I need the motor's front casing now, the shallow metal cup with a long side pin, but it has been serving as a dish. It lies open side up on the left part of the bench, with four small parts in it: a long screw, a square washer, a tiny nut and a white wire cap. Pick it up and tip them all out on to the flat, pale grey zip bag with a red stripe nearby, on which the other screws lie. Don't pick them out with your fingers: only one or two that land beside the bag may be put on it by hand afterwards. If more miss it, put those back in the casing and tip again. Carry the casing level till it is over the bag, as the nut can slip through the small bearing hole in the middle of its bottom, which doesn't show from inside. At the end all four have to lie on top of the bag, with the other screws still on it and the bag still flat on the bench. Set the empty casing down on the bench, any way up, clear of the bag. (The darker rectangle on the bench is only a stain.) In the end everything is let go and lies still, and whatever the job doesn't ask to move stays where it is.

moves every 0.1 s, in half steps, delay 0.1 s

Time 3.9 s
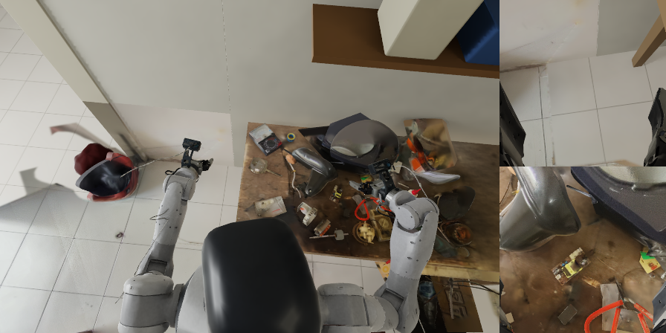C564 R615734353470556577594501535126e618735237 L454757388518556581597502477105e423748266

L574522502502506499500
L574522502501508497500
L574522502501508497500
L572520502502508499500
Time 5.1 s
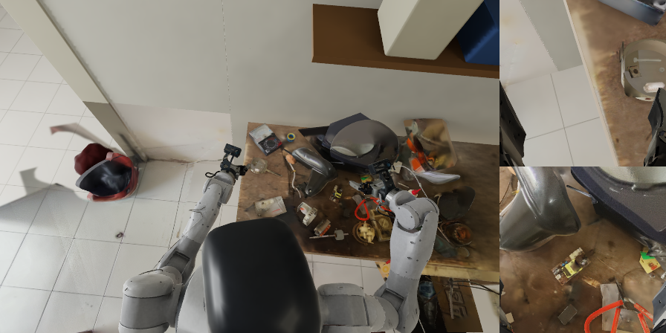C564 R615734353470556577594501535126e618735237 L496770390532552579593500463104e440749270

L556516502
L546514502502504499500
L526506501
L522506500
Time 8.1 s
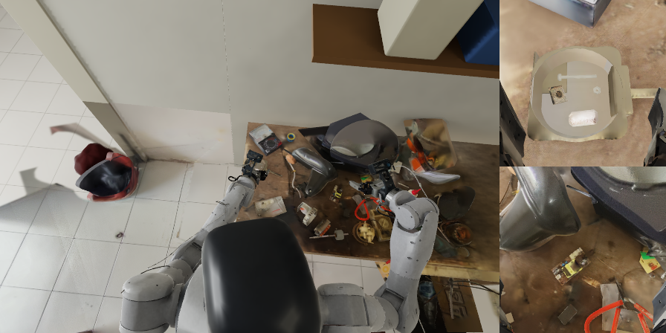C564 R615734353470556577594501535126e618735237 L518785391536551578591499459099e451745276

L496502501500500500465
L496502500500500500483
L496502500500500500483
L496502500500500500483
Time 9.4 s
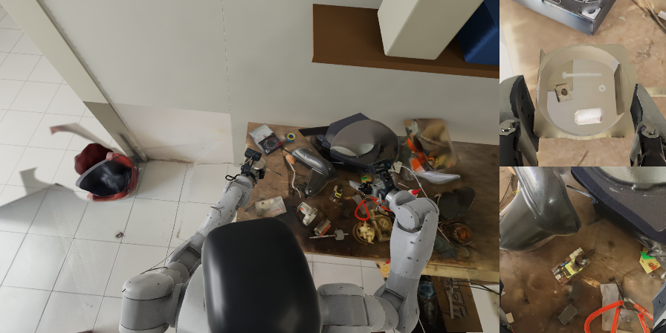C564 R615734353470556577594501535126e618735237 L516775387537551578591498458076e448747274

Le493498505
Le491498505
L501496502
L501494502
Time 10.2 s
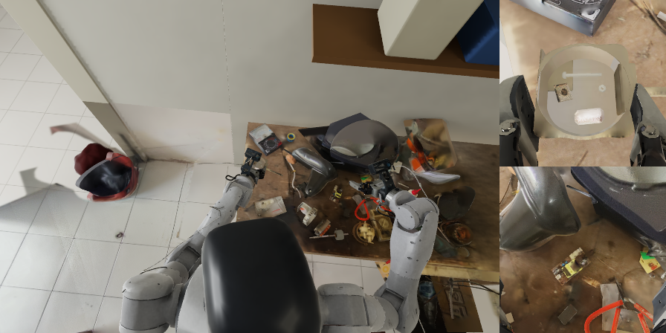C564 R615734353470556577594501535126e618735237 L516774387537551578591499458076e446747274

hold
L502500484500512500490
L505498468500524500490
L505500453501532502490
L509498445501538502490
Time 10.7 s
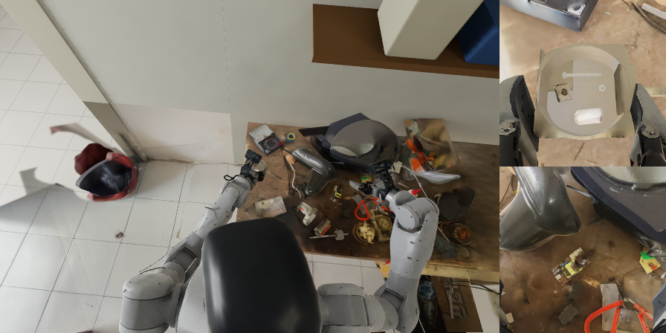C564 R615734353470556577594501535126e618735237 L517774383545550573585499448076e442747273

L513500439500540500490
L514500441500540500490
L517500440501540502490
L517500440501540502490
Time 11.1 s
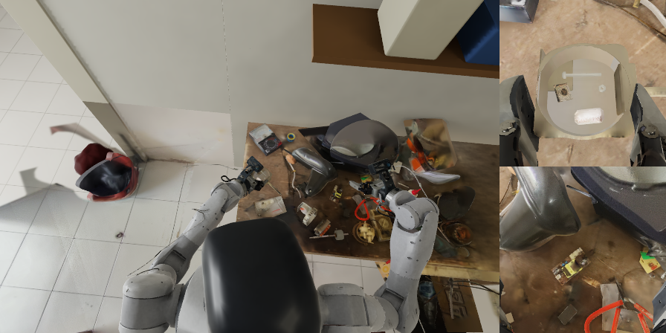C564 R615734353470556577594501535126e618735237 L521774371564551557567499426076e433748272

L520500441500540500490
L520498445500540500490
L520500447500540500490
L519502450503538501490
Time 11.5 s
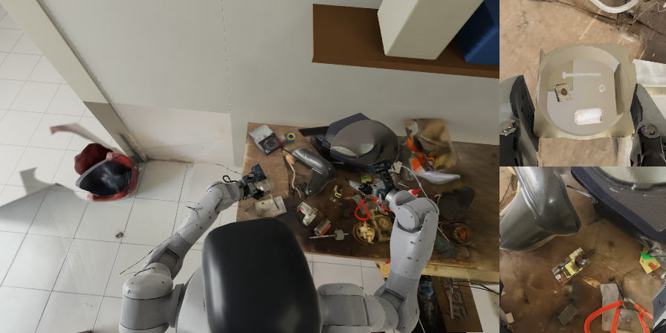C564 R615734353470556577594501535126e618735237 L525773359578550536542499409076e428746274

L518504452501538502490
L519504454500540500490
L516504459500540500490
L513506463501540502490
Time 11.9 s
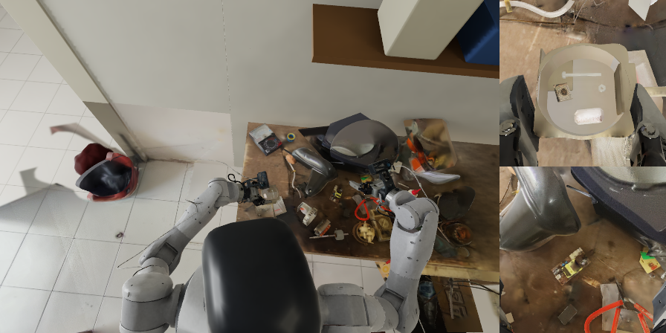C564 R615734353470556577594501535126e618735237 L529774348586550512515499401076e426743279

L514504465501540502490e494460558
L517502466500538500490e497454563
L509508469501540504490
L510512470501540502490
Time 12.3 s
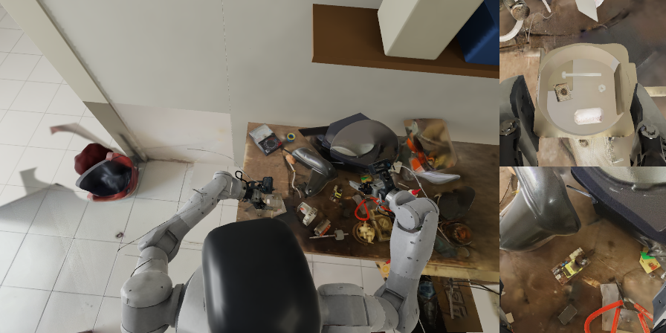C564 R615734353470556577594501535126e618735237 L533774340586549488486499401075e426735290

L508512476501540504490
L500518477503542507490e536372600
L494518490505524519490e530402566
L490518502508506531490
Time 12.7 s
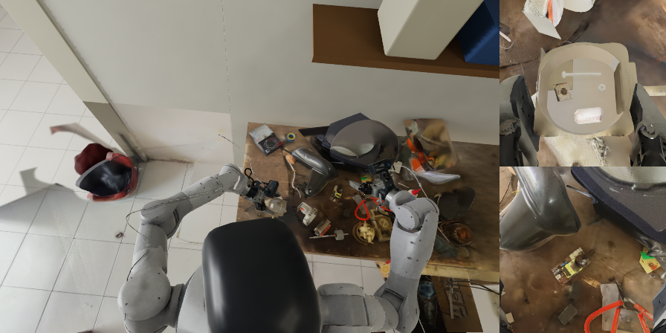C564 R615734353470556577594501535126e618735237 L536774335580549466461499408075e429717306

L494506500506496532490
L499498498503494531490
L499498498501490530490e511448522
L500500500498488529490e517448521
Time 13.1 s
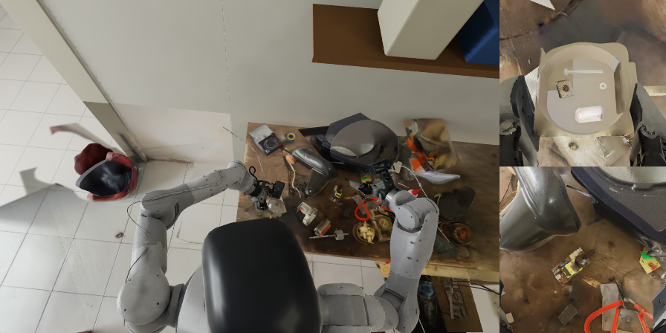C564 R615734353470556577594501535126e618735237 L534776335568566469466492406075e431708311

L497504497494486528490
L499502498490480523490
L501500497481470522490
L501498497473460523490
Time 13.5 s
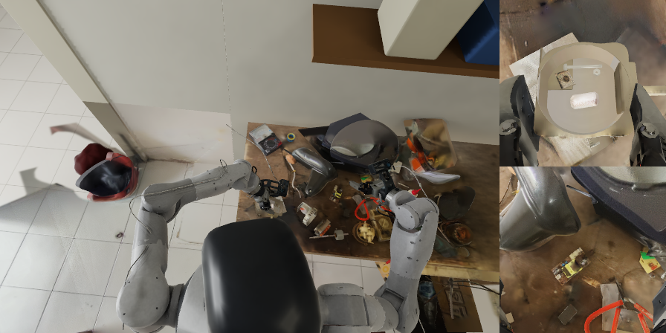C564 R615734353470556577594501535126e618735237 L534776335559576473482480404075e433701314

L501500497465448526490
L501500497460438530490
L503498497456432530490
L505496496455428528490
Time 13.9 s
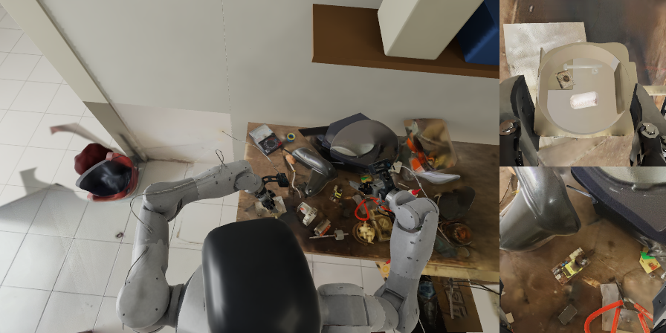C564 R615734353470556577594501535126e618735237 L533777336553581476528456415075e435700314

L503498497455426528490
L504498494454426526490e505534490
L504496494454424524490e502540489
L508496493452422521490
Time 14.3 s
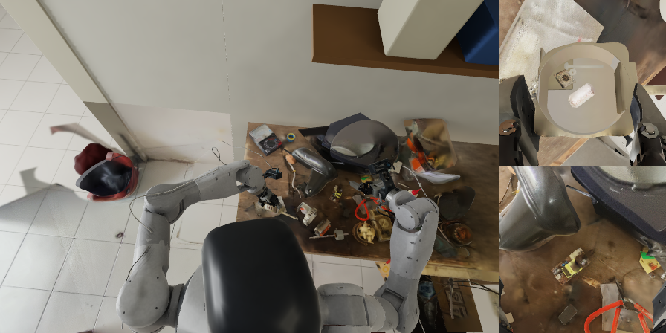C564 R615734353470556577594501535126e618735237 L533777336548585478575447461075e436703313

L507496497458428518490
L507498495460432518490
L507498495465442514490
L507496495469450510490
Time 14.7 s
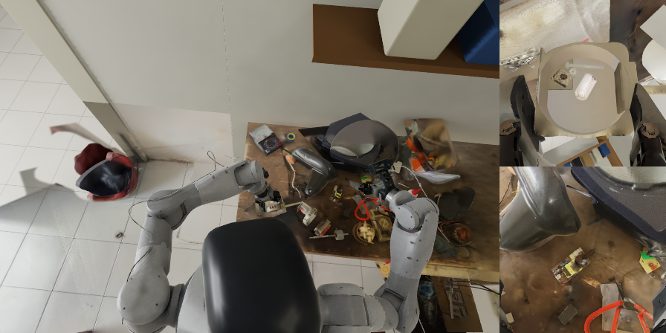C564 R615734353470556577594501535126e618735237 L533777335547585478588457519075e436709311

L507496497477460507490
L494506507485466512490e498444522
L488510509485470512490e497462514
L491506505486474508490
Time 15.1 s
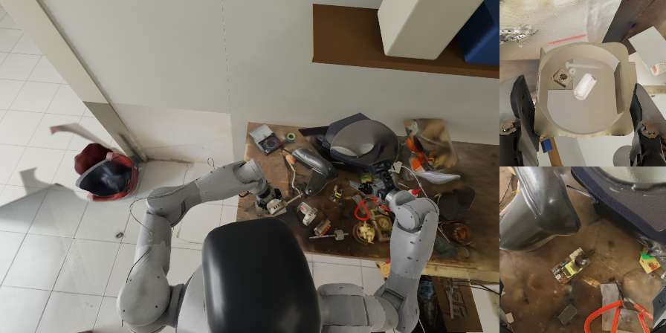C564 R615734353470556577594501535126e618735237 L535776334549584477580466550075e436705312

L498504505484474504490
L500502504484472502490
L502504506483472500490
L504504505483474500490
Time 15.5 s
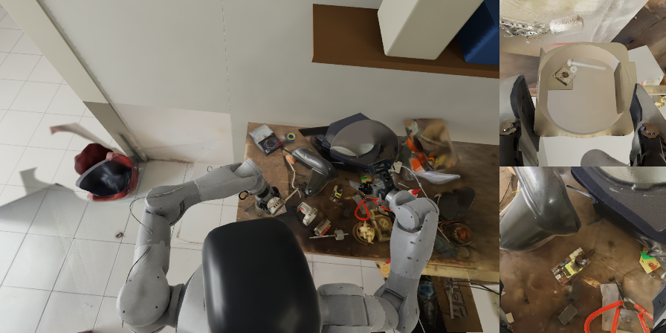C564 R615734353470556577594501535126e618735237 L534777335551583478570476568075e436704313

L507502506481474496490e500490504
L507502508481474495490e500482506
L499506513481476496490
L499508513479476495490
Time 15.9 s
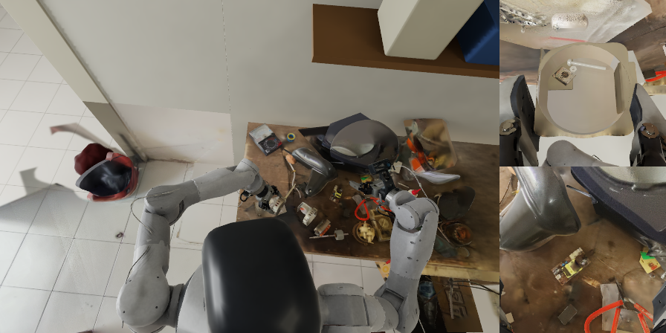C564 R615734353470556577594501535126e618735237 L535777336557579476555485582075e435704313

L502504512479478489490
L505502513477480485490e497500499
L499502509478482481490e494498500
L490508508480486482490
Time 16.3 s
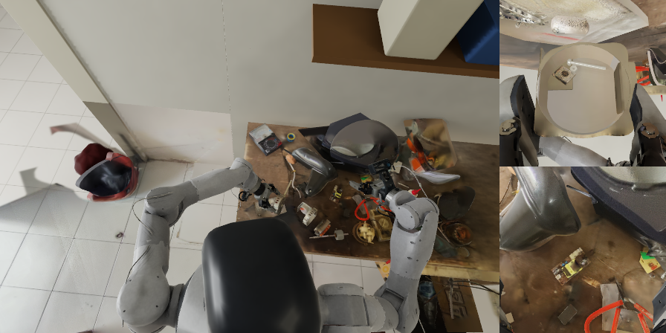C564 R615734353470556577594501535126e618735237 L536777338567569473542494591075e434706312

L489498504481490477490
L489492504482492475490
L491482505487496477490
L493478505490498480490e494492502
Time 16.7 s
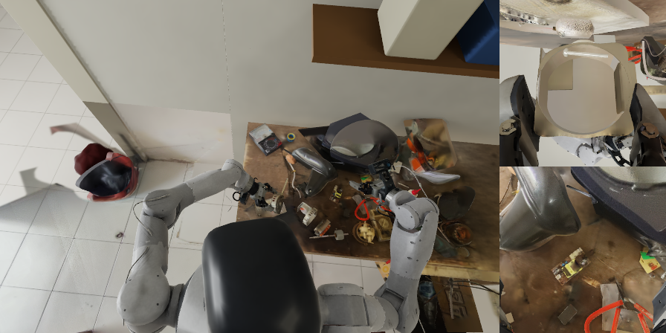C564 R615734353470556577594501535126e618735237 L534776339578555470536500593075e432708311

L500484504493498488490e500486506
L495500504
hold
L504496499
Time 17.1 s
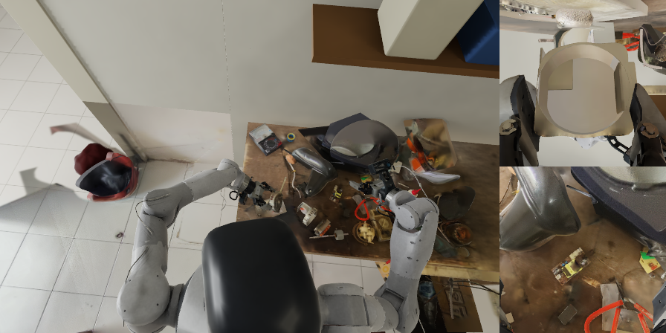C564 R615734353470556577594501535126e618735237 L533774340582548469535501594075e431708311

L504496499
L504496499
L504496499
L504498499
hold
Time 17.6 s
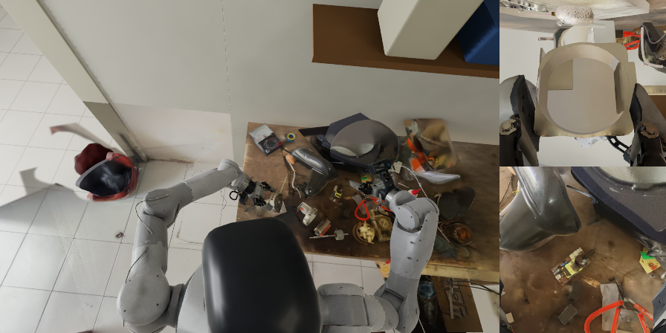C564 R615734353470556577594501535126e618735237 L534774339582548468535501594075e431708311

hold
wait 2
L500492500510504498490
L500486500518510497490
L498478501526514496490
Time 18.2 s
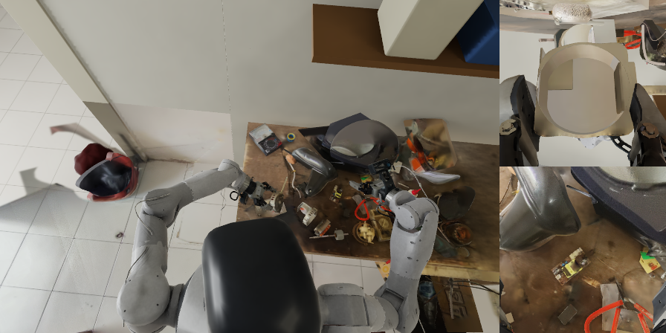C564 R615734353470556577594501535126e618735237 L534773339582549469538496593075e431707311

L497478503530518495490
L497486499545528485490e500468511
L498496501560538477490e505474509
L494506496574550476490
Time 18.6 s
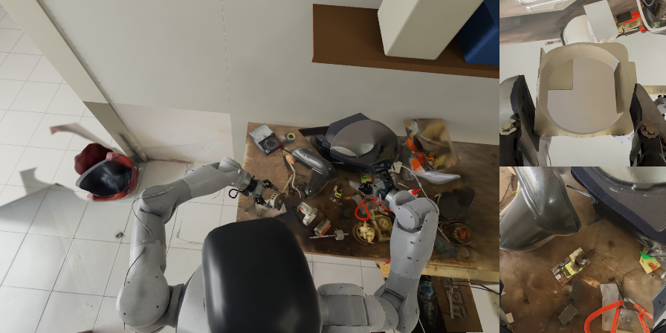C564 R615734353470556577594501535126e618735237 L534769340581550470550467580075e430702313

L497502499585554469490
L497500499588556466490
L497502497586556467490
L499502498588556468490
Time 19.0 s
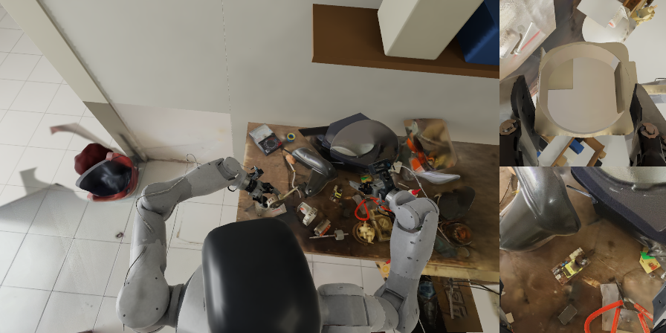C564 R615734353470556577594501535126e618735237 L534770340581550469557421521075e432699314

L498502501588556468490e499506498
L500500500584556468490e497510497
L503496503581552465490
L501498504570544471490
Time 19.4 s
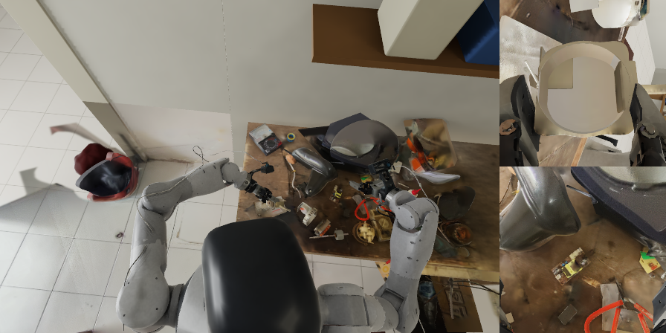C564 R615734353470556577594501535126e618735237 L534771340580551468530421447075e432699314

L499498498560538477490
L493498522544514485490
L485496544530492488490e462512491
L475498563527480492490e453514488
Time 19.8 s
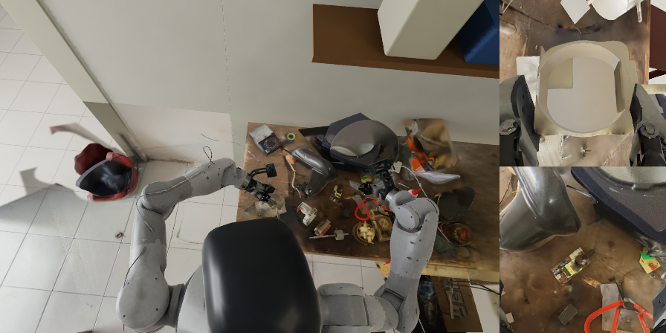C564 R615734353470556577594501535126e618735237 L533771343581552473507446416075e431699314

L480494564526478490490
L481498563528478494490
L477502562528478496490
L477504562525476499490
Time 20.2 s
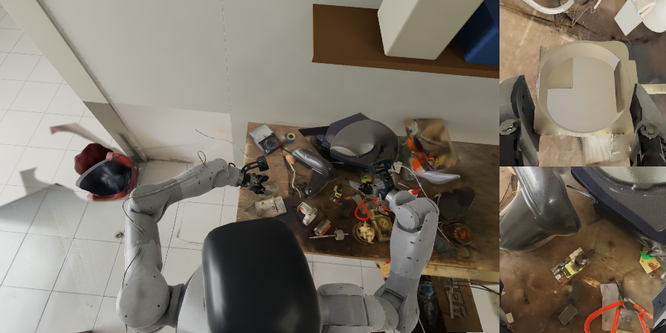C564 R615734353470556577594501535126e618735237 L529770356586552497518464409075e423700312

L477506562523476500490
L479508562524476501490
L477512562523474504490e487520490
L476516559519476505490e492524490
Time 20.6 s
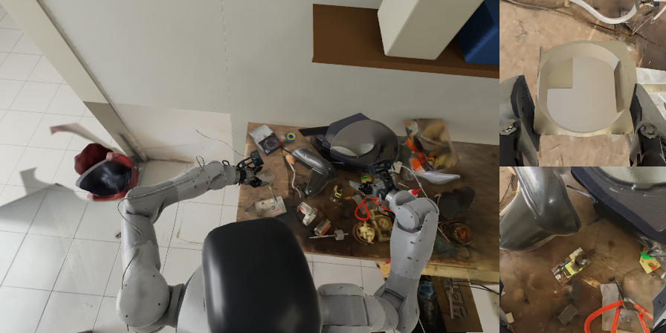C564 R615734353470556577594501535126e618735237 L524772370583551521535481408075e420701311

L477516558517474504490
L478524560517474506490
L482532554516478507490
L488540537510484505490
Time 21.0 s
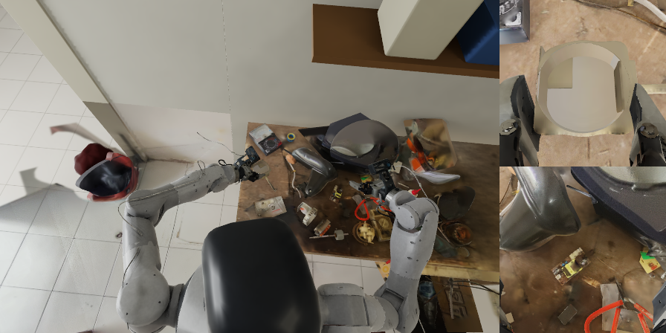C564 R615734353470556577594501535126e618735237 L519776382575551542551495414075e420705309

L489544526506488504490
L494538511503494501490
L498528505
L498520501
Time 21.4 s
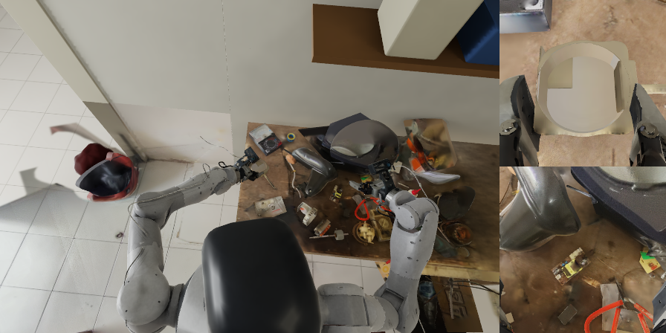C564 R615734353470556577594501535126e618735237 L518783387571550549557499418075e424709309

L500514500
L500508500500500500530
L499504498500500500530
L497502499501500502524
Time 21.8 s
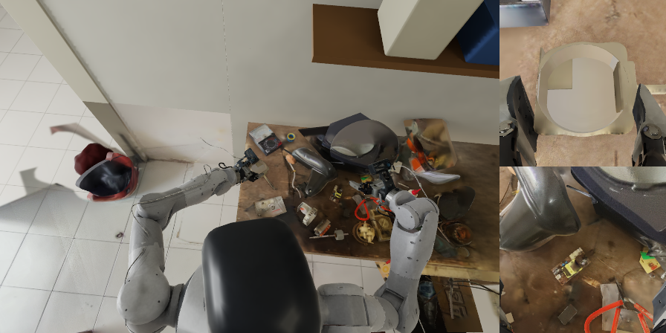C564 R615734353470556577594501535126e618735237 L518785387571550549557499418089e426710309

L497502499501500502506
hold
L496502501
hold
L499482498
L498462494
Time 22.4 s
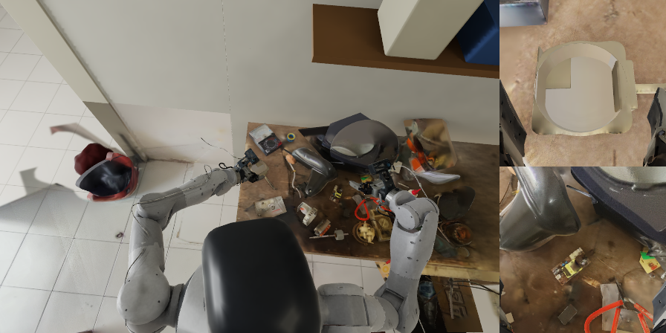C564 R615734353470556577594501535126e618735237 L518785387571551549557499418103e425710309

L503442480498508501500
L508434465497514503500
L508434450496518506500e455468496
L510440438496520506500e457470493
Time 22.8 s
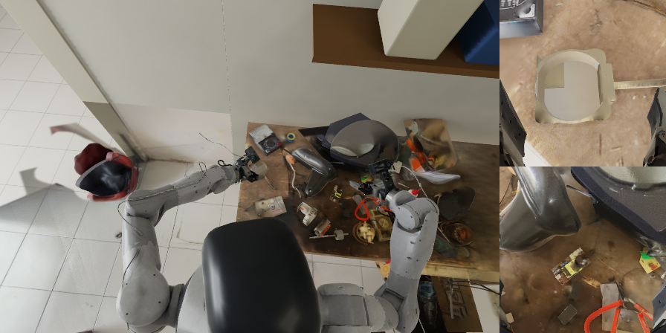C564 R615734353470556577594501535126e618735237 L518775381572554544552500415103e419703309

L511448434496522506500
L510456436497522508500
L505470453496516506500
L504480460498512505500
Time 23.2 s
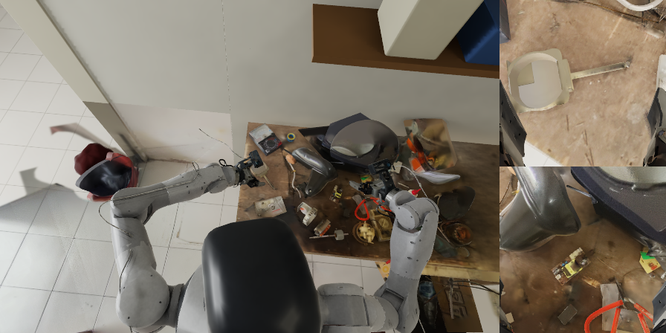C564 R615734353470556577594501535126e618735237 L519766370574559532540499408103e412697309

L503486463498512505500
L505486464498512505500
L504486473498508505500
L504490481499506503500
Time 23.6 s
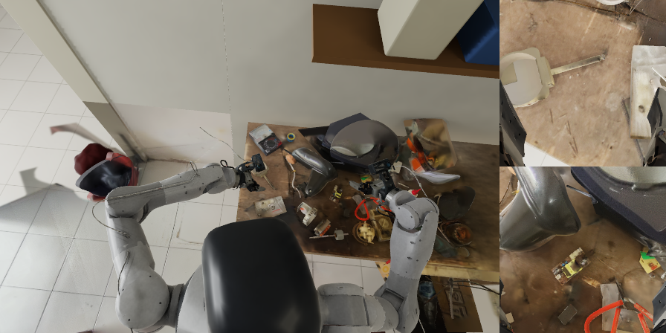C564 R615734353470556577594501535126e618735237 L520763363574562525533499406103e410694308

L502494484501506502500e494504496
L501496485499506503500e494506496
L504494481
L502492484498504501500
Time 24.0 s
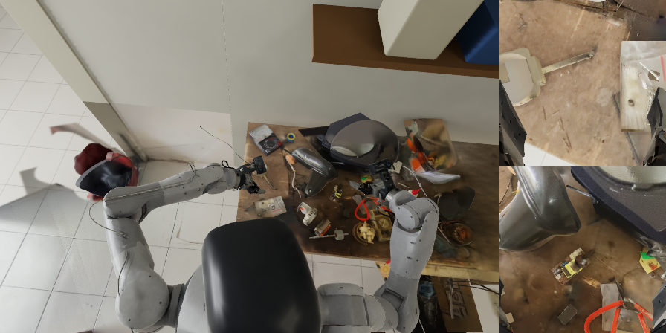C564 R615734353470556577594501535126e618735237 L520762360574564522529500404103e409694308

L502494484499506503500
L502494489
L502496493
hold
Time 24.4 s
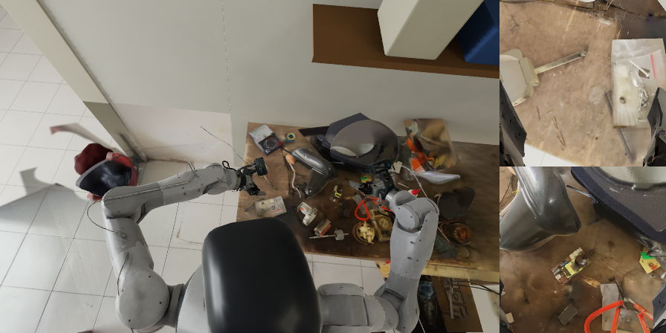C564 R615734353470556577594501535126e618735237 L520761357574564520526499404103e409693308

hold
hold
hold
hold
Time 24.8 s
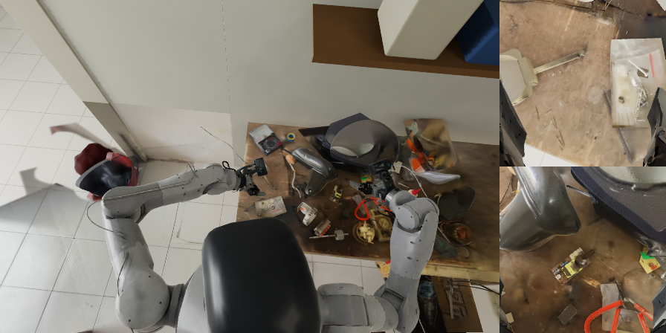C564 R615734353470556577594501535126e618735237 L520761357574564520526499404103e409693308

hold
hold
hold
hold
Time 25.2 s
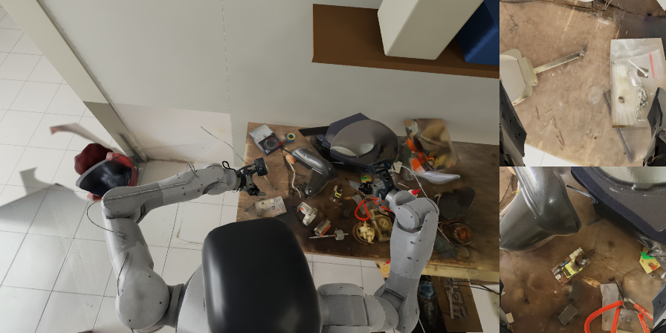C564 R615734353470556577594501535126e618735237 L520761357574564520526499404103e409693308

hold
hold
hold
hold
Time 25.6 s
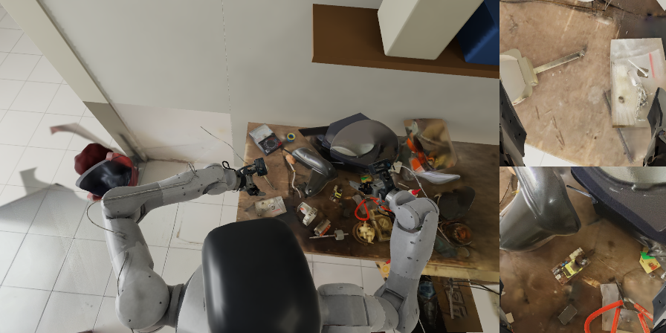C564 R615734353470556577594501535126e618735237 L520761357574564520526499404103e409693308

done
